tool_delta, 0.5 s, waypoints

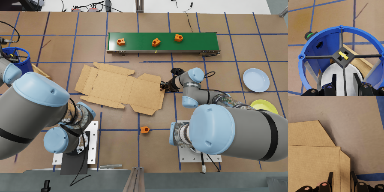R 143 962 359, -36 93 8, 90 37 -21, 30. L -727 740 441, -34 86 38, 94 33 10, 30. Camera 987, 1 95 31, 100 -1 0

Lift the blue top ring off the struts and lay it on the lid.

R500509498500500500470 L501500499500499500470
